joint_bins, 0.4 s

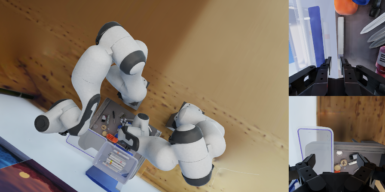R joints -9 -24 -17 -153 -9 129 26, 347 -400 225, 0 0 -100, -100 1 0, 85. L joints 0 18 -48 -153 115 129 -103, 348 -46 47, 73 4 -68, -68 7 -73, 19. Camera 139 -35 1259, -14 -8 -99, -49 87 0

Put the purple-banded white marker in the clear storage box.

128 128 128 128 128 128 128 255 128 128 129 128 129 129 128 57
